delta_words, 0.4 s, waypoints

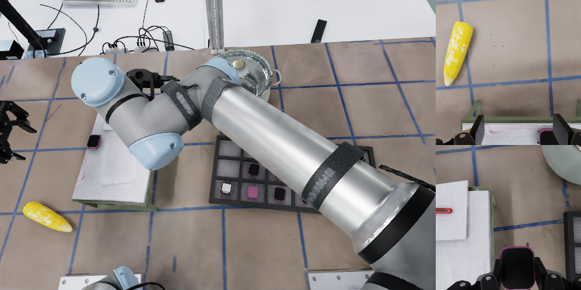R -193 585 315, 2 97 25, 100 0 -8, 38. L -526 541 255, 1 100 -1, 6 1 100, 74. Camera 813, -5 91 41, 100 5 0

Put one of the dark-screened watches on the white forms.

R left 133 down 29 away 7 tipaway 0 close 19 L up 1 tipaway 0 close 1
